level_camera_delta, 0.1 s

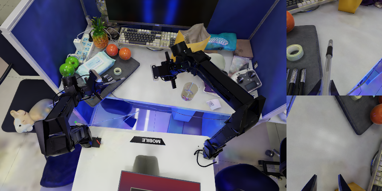R 100 686 494, -46 82 34, -22 -47 85, 24. L -189 765 476, 74 38 56, 62 -4 -78, 8. Camera 894, 1 88 47, 100 -1 0

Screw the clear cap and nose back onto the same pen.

R501500501500500499499 L483508502496493506492
